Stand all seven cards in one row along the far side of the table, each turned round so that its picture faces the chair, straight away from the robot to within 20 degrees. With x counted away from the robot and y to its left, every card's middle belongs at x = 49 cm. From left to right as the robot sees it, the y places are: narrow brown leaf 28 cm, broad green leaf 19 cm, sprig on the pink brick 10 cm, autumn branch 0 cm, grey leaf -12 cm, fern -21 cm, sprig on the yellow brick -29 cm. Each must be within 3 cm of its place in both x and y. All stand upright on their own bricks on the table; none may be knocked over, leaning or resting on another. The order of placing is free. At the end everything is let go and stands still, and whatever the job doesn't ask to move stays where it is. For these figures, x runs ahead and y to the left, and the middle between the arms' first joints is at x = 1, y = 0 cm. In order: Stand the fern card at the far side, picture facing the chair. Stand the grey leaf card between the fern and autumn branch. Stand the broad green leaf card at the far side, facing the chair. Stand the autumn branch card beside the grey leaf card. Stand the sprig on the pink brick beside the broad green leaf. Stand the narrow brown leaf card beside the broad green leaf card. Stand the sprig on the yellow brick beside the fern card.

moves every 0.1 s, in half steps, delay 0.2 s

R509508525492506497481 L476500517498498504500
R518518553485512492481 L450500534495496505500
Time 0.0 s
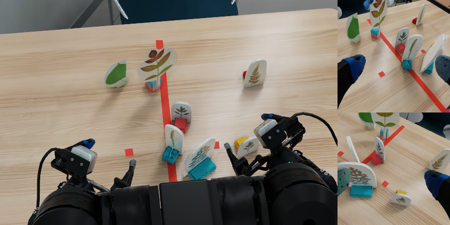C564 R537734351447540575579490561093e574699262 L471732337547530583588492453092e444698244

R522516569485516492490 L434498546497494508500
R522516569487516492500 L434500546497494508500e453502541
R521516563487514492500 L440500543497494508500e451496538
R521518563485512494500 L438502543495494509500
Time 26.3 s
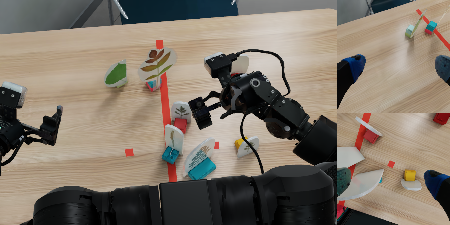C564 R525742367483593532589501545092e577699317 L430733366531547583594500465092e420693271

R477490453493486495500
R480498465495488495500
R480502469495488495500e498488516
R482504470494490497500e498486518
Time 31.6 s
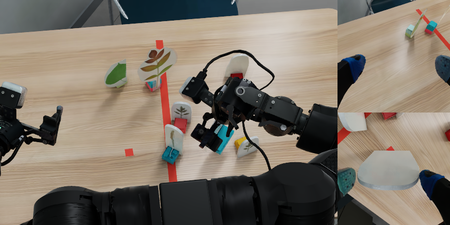C564 R524743360488596525552484584080e579691323 L430733366531547583594500465092e420693271

R545508530515468494490
R545510528515468496490
R552514520515468496490
R554516517515468496490
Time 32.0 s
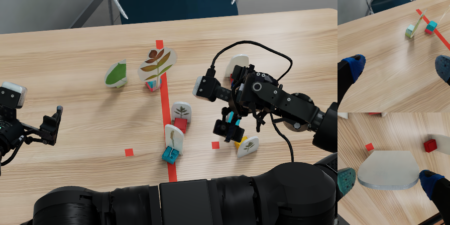C564 R531743367484593533529472592080e584686320 L430733366531547583594500465092e420693271

R560520507512468497490
R560520505510468499490
R566518502508468499490
R568514502508468501490
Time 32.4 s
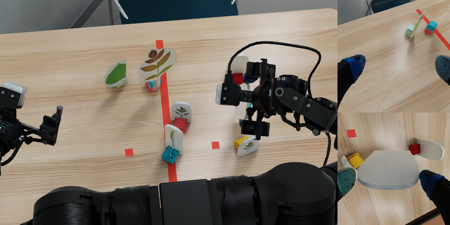C564 R541744372475588540506460592080e590681314 L430733366531547583594500465092e420693271

R573510499504466500490
R577510499502466500490
R576508501498468500490
R574502505496468498490
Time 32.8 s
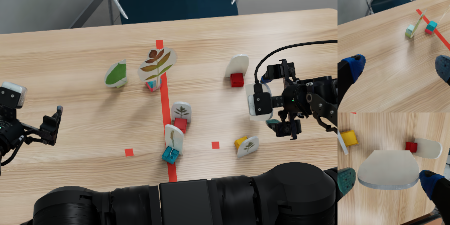C564 R553745372463585536482455588080e593677310 L430733366531547583594500465092e420693271

R564502506491468493490
R554504506485470490490e482520532
R537504507481474488490e475524539
R534506506480478483490
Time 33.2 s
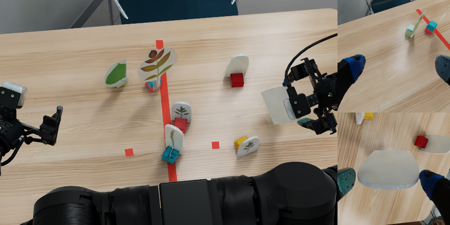C564 R568746372458588522459461582080e592676313 L430733366531547583594500465092e420693271

R526510503478478479490
R522510505481480477490
R518518504481482477490
R514524502483484478490e457522541
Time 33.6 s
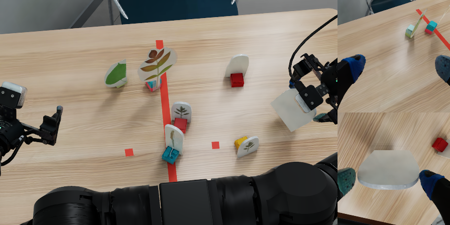C564 R574747372468595502442479578080e586679321 L430733366531547583594500465092e420693271

R508520501488488484490e464522528
R500518500493494495490
R505522495493496493490
R505522493493496493490
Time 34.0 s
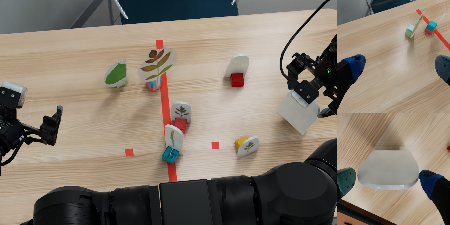C564 R575750374480598491432493573080e580681329 L430733366531547583594500465092e420693271

R503520492495496495490
R503518492
R503518492
R503514494496498498514
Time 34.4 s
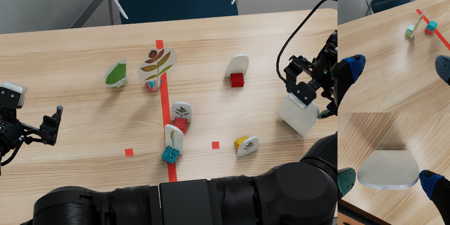C564 R576753374483598488431497572080e576683331 L430733366531547583594500465092e420693271

R503510494498498498514
R503506494498498500511
R501506494
R501506494
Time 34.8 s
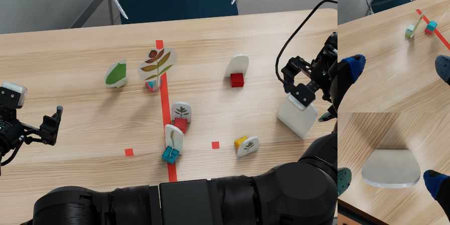C564 R576754374484598487431498572091e575683332 L430733366531547583594500465092e420693271

R501506494
R501504494
R500502496
hold
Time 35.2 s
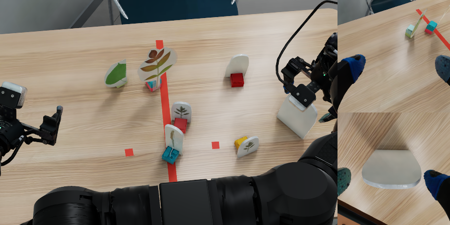C564 R576755374484598487431498572092e575684331 L430733366531547583594500465092e420693271

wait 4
R504466502
R507432507
R510426513505510507500
R508442513508518515500
